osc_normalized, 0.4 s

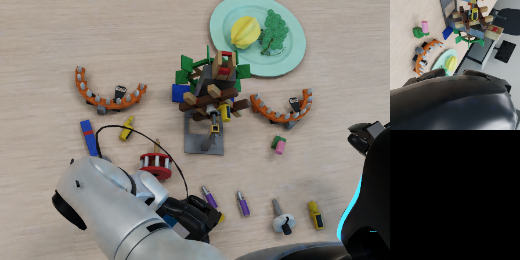R 258 -195 182, 68 57 -47, 13 53 84, 26, tips -34 68 133, -35 99 125, -59 42 53. L 133 56 23, 23 -53 -81, -93 -38 -1, 14, tips 24 73 117, 24 96 119, 54 44 49. Camera 6 210 728, 41 -20 -89, -6 -98 19

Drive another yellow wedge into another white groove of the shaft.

[0.000, 0.000, 0.000, 0.000, 0.000, 0.000, 0.33, 0.000, 0.000, 0.000, 0.000, 0.000, 0.000, 0.000, 0.000, 0.000, 0.074, 0.009, 0.330, -0.132, 0.177, 0.284, 1.00, 0.000, 0.000, 0.000, 0.000, 0.000, 0.000, 0.000, 0.000, 0.000]
